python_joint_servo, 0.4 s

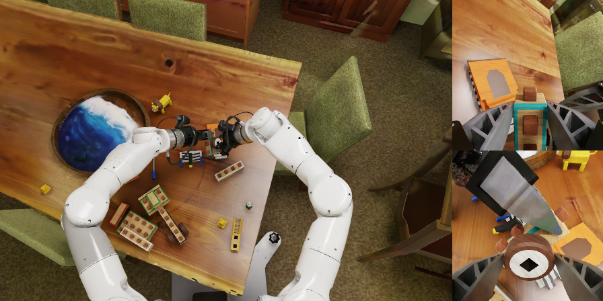R joints 4 -63 -23 -59 75 28 43, 595 -15 155, 20 58 -79, 90 -42 -8, 51. L joints -4 -61 33 -61 -140 28 -14, 634 18 153, 41 -67 -62, -28 -74 62, 31. Camera 55 -39 1285, 41 -1 -91, -4 -100 -1
right.servo_j([0.077, -1.093, -0.400, -1.027, 1.302, 0.485, 0.747])
right.gripper.move(0.051)
left.servo_j([-0.075, -1.061, 0.583, -1.063, -2.438, 0.481, -0.247])
left.gripper.move(0.031)

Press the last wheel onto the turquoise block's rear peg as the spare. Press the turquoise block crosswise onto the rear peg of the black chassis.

right.servo_j([0.049, -1.132, -0.396, -0.981, 1.307, 0.468, 0.756])
right.gripper.move(0.039)
left.servo_j([-0.073, -1.062, 0.582, -1.062, -2.436, 0.479, -0.248])
left.gripper.move(0.019)
